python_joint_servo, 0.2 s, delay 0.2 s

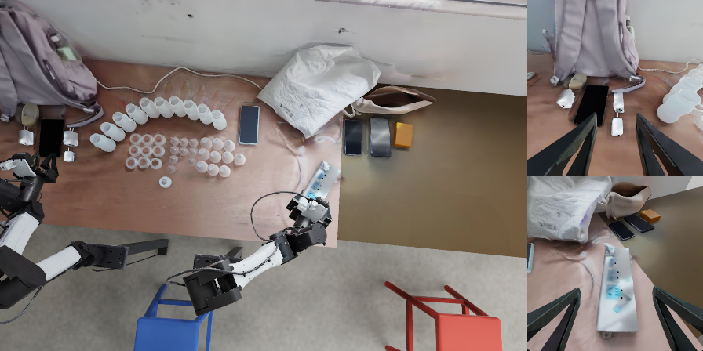R joints -61 87 40 9 -31 -20, 264 -529 118, 78 -34 -52, -42 -91 -3, 98. L joints 42 77 27 23 31 14, 326 406 137, 91 13 -38, 14 -99 1, 52. Camera 170 -366 1115, 16 2 -99, 10 -100 0
right.servo_j([-1.072, 1.520, 0.696, 0.163, -0.548, -0.347])
right.gripper.move(0.098)
left.servo_j([0.733, 1.343, 0.474, 0.404, 0.539, 0.240])
left.gripper.move(0.052)

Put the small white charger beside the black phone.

right.servo_j([-1.075, 1.502, 0.710, 0.164, -0.548, -0.354])
left.gripper.move(0.053)
